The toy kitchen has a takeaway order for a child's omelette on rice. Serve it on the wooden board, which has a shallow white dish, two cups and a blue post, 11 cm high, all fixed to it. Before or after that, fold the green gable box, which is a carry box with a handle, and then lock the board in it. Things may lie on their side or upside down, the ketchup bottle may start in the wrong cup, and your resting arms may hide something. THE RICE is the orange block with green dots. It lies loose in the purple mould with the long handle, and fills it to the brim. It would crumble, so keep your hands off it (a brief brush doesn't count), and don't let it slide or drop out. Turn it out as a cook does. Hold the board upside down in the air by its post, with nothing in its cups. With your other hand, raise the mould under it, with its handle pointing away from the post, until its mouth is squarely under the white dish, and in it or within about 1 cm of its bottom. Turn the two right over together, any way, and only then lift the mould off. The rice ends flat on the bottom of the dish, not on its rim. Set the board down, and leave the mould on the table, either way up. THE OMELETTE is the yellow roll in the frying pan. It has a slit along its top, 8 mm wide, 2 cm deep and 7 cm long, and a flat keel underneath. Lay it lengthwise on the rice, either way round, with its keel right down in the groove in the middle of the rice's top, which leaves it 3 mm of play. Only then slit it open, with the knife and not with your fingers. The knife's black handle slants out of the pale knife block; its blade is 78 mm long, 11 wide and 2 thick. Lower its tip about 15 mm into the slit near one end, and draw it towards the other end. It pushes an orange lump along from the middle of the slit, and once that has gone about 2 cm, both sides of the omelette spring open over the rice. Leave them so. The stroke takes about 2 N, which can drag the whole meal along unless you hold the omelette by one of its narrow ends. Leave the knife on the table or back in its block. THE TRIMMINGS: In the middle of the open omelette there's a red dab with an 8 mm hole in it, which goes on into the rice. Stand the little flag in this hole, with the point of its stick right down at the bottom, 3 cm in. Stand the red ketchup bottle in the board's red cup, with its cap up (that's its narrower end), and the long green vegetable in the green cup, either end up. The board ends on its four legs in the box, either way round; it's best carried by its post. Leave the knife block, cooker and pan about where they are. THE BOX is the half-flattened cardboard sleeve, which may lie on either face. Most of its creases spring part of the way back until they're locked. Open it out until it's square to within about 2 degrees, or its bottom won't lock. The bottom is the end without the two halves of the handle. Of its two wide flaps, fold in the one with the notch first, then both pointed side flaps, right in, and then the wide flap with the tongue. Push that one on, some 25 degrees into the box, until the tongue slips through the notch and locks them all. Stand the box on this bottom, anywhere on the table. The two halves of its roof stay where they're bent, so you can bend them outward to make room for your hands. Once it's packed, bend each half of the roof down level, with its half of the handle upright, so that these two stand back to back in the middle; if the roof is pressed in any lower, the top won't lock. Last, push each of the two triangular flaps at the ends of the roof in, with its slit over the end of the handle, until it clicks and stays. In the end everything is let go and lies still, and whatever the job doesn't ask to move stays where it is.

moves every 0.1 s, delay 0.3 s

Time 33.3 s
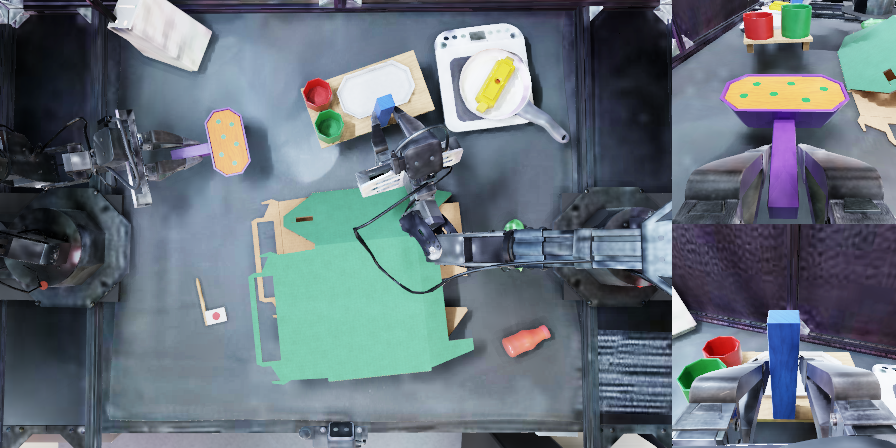C587 R513679301467526591406498466022 L439700289591537519479501598018

L501498502
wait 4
R501486499494500504490
R502473498487500507490
R502470497482500511490
R501475496480501513490
R501482496479501512490
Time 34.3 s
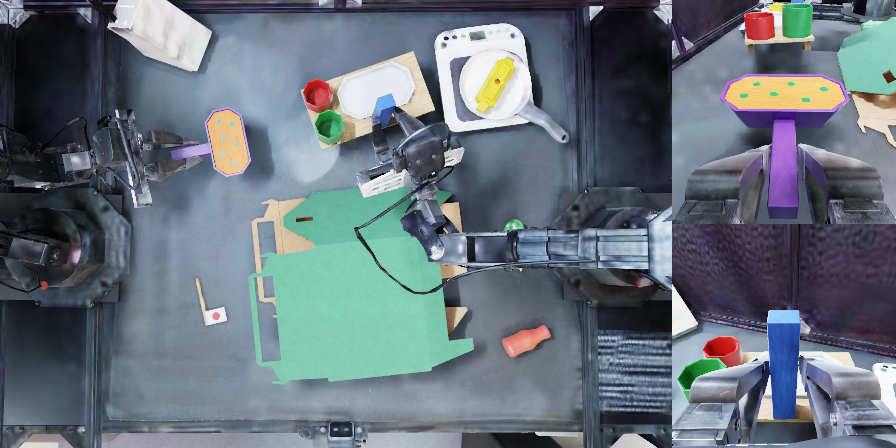C587 R513677301466529590406496466022 L439699289591536519479501598018

R500485495479500512490
R499487495479500513490
R498488494479500513490
R498488494479500513490
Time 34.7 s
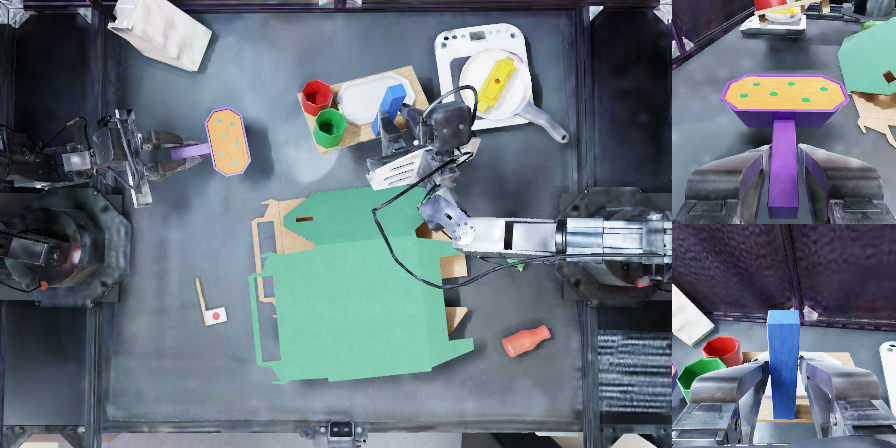C587 R514668299461546580408474471022 L439699289591536519479501598018

R497488494479499513490
R497489495479499513490
R497489494478499514490
R496490493478500514490
